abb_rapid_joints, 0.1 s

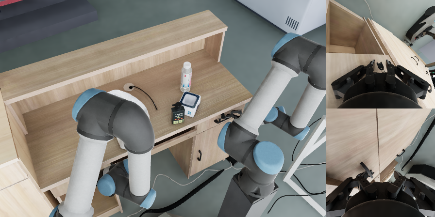R joints -251 -43 131 -132 -46 -20, 376 -485 -114, 50 71 -50, -71 0 -71, 85. L joints -234 -50 147 -157 -44 83, 388 325 -79, 38 70 -61, -60 69 41, 36. Camera -332 300 1202, 57 -31 -76, -47 -88 0
T_ROB_R: MoveAbsJ [-251.1,-43.3,131.3,-132.4,-45.5,-20.2], vmax, fine, tool0;
T_ROB_R: g_MoveTo 85.0;
T_ROB_L: MoveAbsJ [-234.0,-50.4,146.7,-156.6,-44.0,83.1], vmax, fine, tool0;
T_ROB_L: g_MoveTo 35.8;

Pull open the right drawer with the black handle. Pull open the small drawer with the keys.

T_ROB_R: MoveAbsJ [-251.4,-43.3,131.5,-132.5,-45.7,-20.4], vmax, fine, tool0;
T_ROB_L: MoveAbsJ [-234.0,-50.4,146.9,-156.7,-44.1,83.0], vmax, fine, tool0;
T_ROB_L: g_MoveTo 35.7;
